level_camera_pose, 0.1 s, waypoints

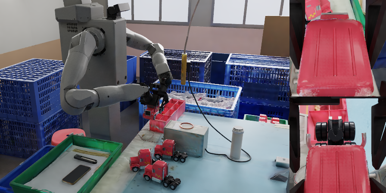R 53 701 1781, 34 68 65, 88 1 -47, 62. L 68 715 1813, -37 57 -73, -89 -1 45, 88. Camera 962, 0 34 94, 100 0 0
R513675695534568565588501453062 L517679703463557427411499545088

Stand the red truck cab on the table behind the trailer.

R513675695534567566588501453021 L516681700463557427410500545049
